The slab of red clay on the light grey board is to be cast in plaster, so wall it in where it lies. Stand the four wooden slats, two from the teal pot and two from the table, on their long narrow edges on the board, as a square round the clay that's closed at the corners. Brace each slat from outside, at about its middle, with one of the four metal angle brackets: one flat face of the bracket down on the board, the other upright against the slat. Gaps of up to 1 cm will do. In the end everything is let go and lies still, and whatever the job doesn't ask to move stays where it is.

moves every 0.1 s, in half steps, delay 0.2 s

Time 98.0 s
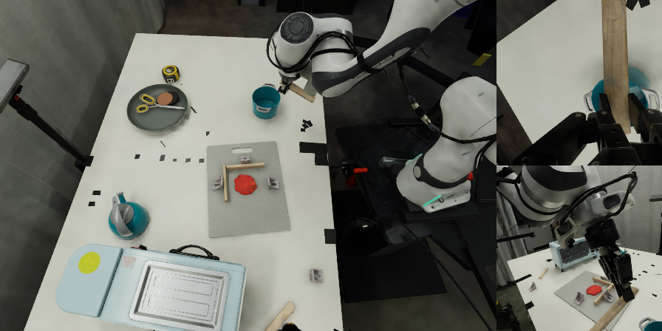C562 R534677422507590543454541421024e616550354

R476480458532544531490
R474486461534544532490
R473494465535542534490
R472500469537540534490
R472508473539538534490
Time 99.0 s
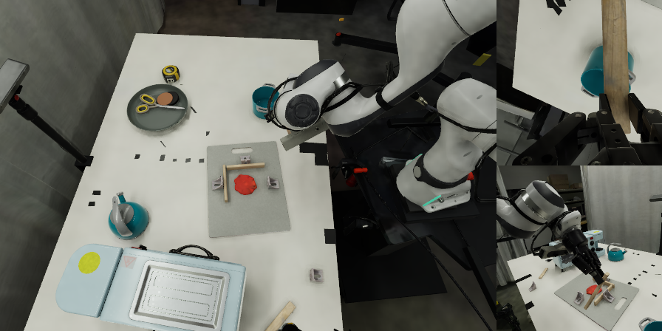C562 R527680400498575566412530463024e614550348

R450532486552522541490
R445532487554518541490e396580391
R448518498546512531490e418566416
R447518502540508529490
R448516506536506526490
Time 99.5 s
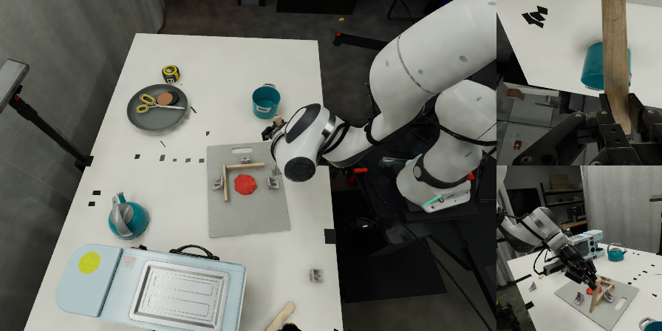C562 R526691392495557582402514484024e600558332

R452512507533506523490
R456512507527502518490
R460510508522500516490
R464506509518500513490
R466504511517500511490e475544456
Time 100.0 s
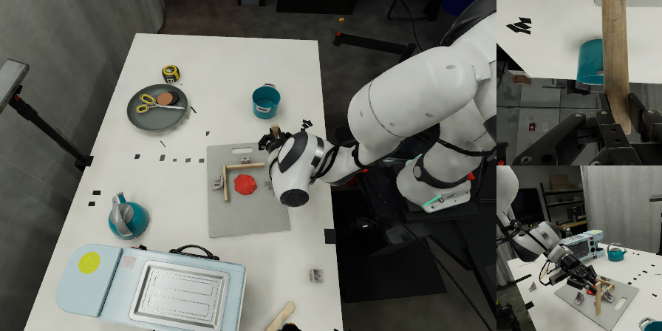C562 R523697390493545589401505490024e591566323

R466496509515500508490e480538458
R466498509513500508490
R469504507511500508490
R470508508509500507490
R472506508509500507490
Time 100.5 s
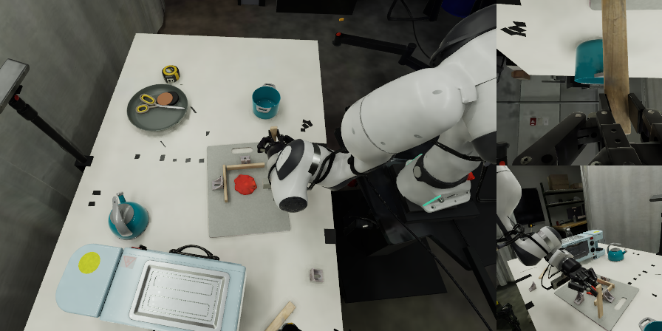C562 R522700390492541591401503490024e588571318

R472502508507500507490
R470498508507500507490
R471494506507500507490e492524472
R471492506507500505490e492524472
R473492506507500505490
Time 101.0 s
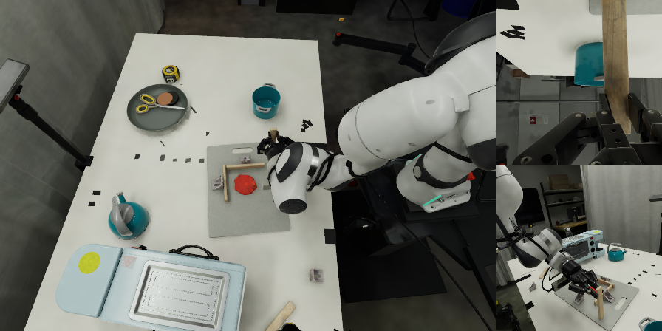C562 R522701390492540591401503490024e587573316

R475496504505500505490
R483498505
R491500505
hold
hold
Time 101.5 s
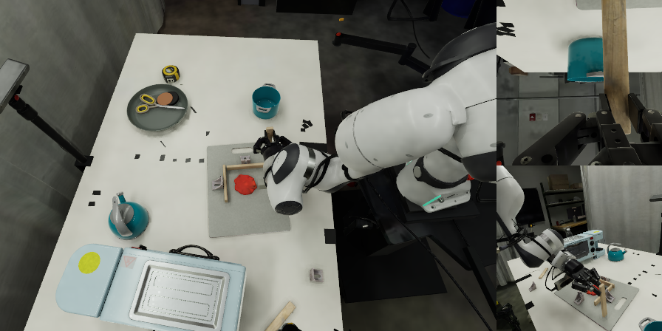C562 R519701390491538592401501490024e586575314

hold
R504498499
R504498499
R504498499
R504498499
R504498499
R504498499
R504498499
R504498499
R504498499
R504498499
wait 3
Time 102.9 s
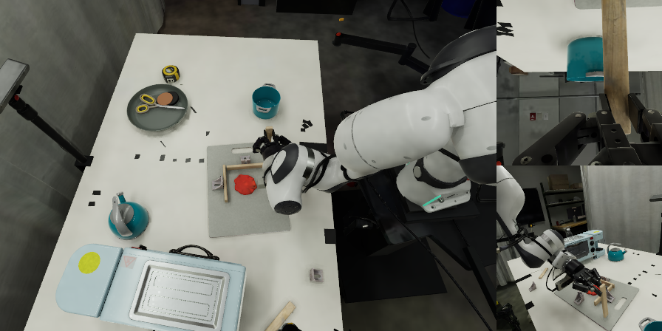C562 R519701391491537592400500490024e586576313

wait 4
R498506500
R498510500
R498514500
R498518502504500501490e492524476
R498518502e490528472
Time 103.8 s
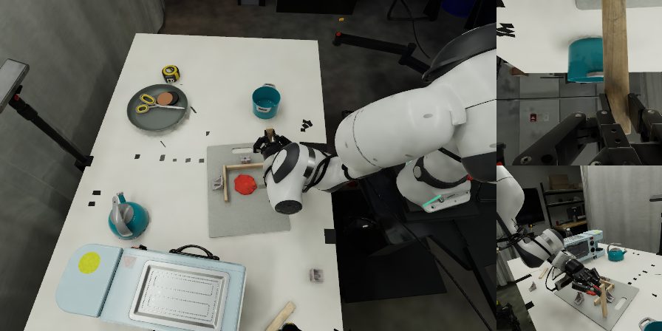C562 R519701391491538592400500490024e586575314

R498518502
R495516503
R493512505
R493510507
R491508507
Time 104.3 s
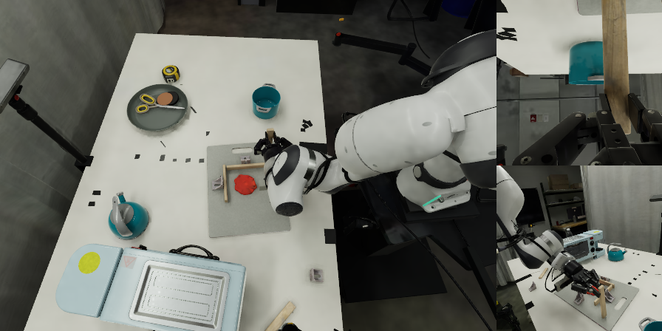C562 R520702390491538592400500490024e586576312

R491508507
R491508505
R491506503
R494504501
R496504499
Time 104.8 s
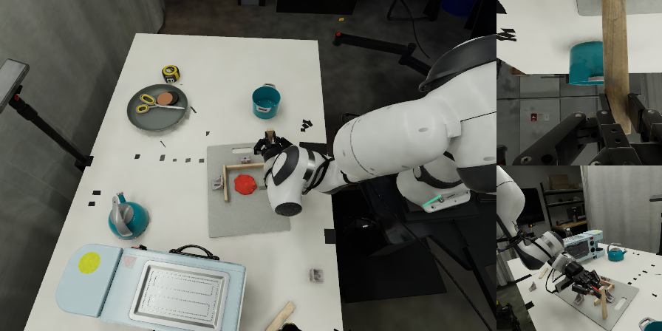C562 R519703391491537592400500490024e586578311

hold
hold
hold
R502504498
R502502498498500500540
R500500498498500500540
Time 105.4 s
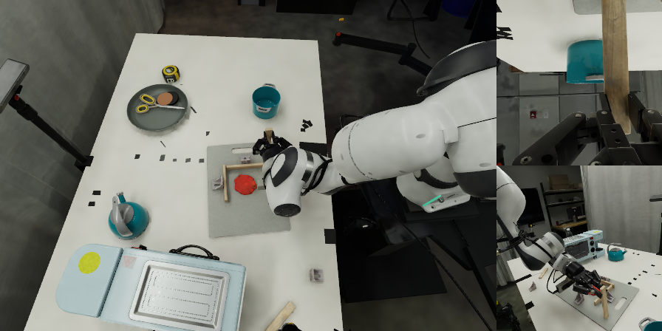C562 R518703391491536593400500490024e585579310

R502500498498500500540
R502498500498500500540
R502492488498506500540
R501486478498512500531
R498478463496522497522e509496495
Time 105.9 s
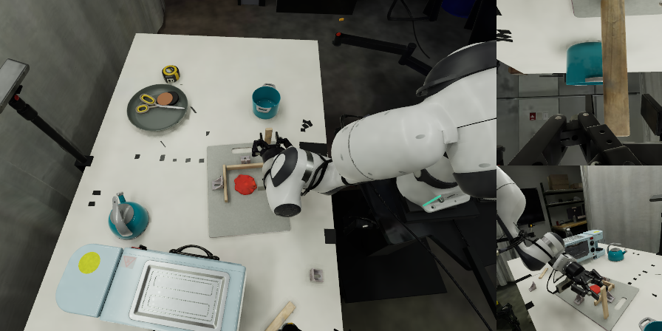C562 R518704390491537593400499490055e585579310

R497468455497530495513e505498495
R490464460497538493505
R487466468497544493500
R486474484497550491500
R484482500495554491500
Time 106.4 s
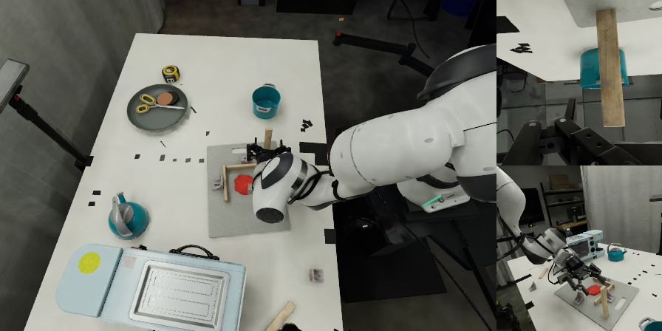C562 R518702383506541591400496508082e585580309

R482488511493554491500
R481492517493554493500
R481492517493556493500
R481492515493556493500
R482492513493556495500
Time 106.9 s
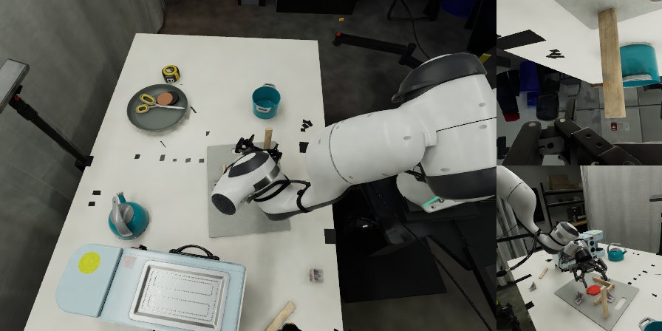C562 R516700382533545583408497538082e579586312

R480492511493554495500
R482492511493554495500
R482490511492554497500
R482490511492554497500
R482490513494556499500
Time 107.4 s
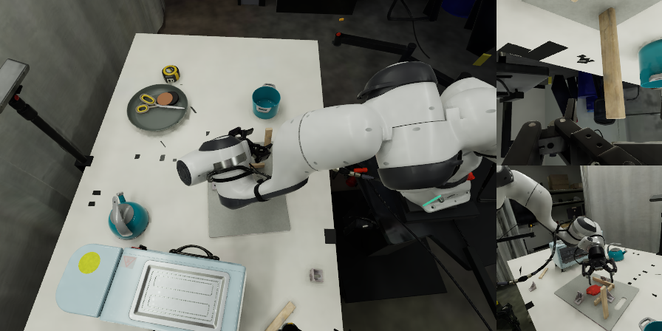C562 R513699385561549562430497571082e568599321

R484490514494558501500
R486492514496558501500
R492494515498558502500
R498498514497556504500
R508504513498550502500
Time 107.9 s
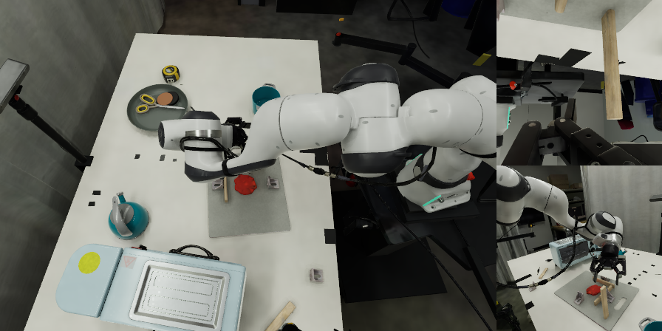C562 R512699387578552535459500591082e561612335

R517506511500542502500
R516500504500530500500
R517496497500520498482
R518490491500514498481e501498496
R518490491500510498485e500492488
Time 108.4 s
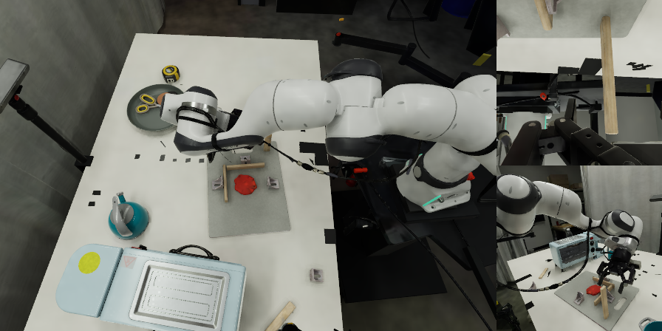C562 R514703391583555513484500599081e558621348

R523488495501510496495
R526488500501506496500
R528490502501504496500
R526490502
R520488501
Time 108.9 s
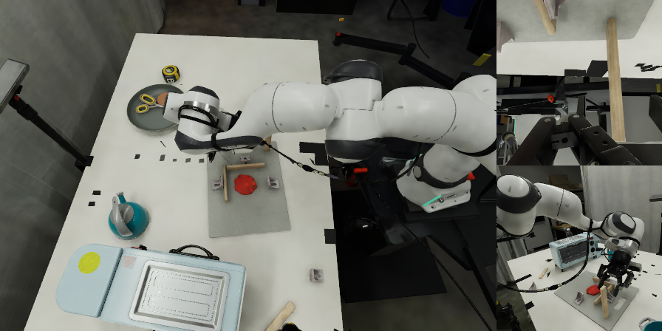C562 R515705390583555509489500599065e558621348

R514482498e503480482
R510478500e502480484
R508478501
R510480504
R510484504
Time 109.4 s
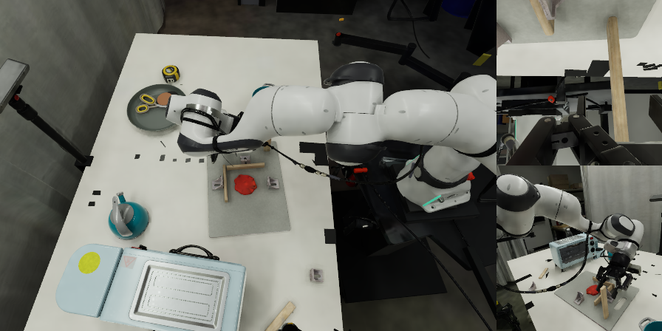C562 R517706390584554509490499599065e558620346

R510484502
R506486499
R503488496
R499492496
R499496496
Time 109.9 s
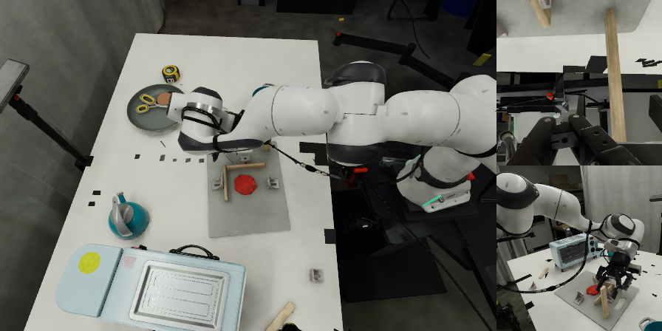C562 R518704391584553509490500599065e559619345

hold
hold
R500504500
hold
hold
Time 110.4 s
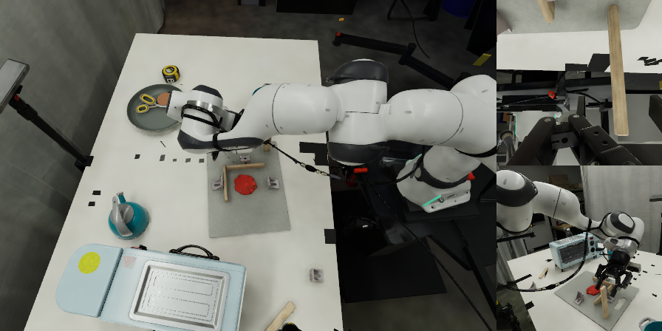C562 R518703390584554508490500600065e559618344

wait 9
R498500502500500500460
R498500502500500500460
R498500502500500500460
R498500502500500500460
R500500502500500500460
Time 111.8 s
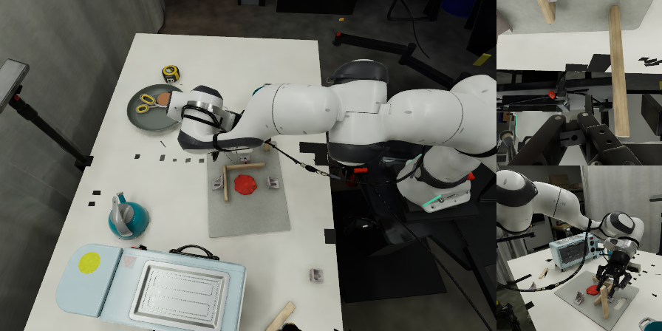C562 R518703390584554508490500599047e559618344

R500500502500500500468
R500500502500500500477
R500500502500500500486
R500500502500500500490
R500500500500500500490
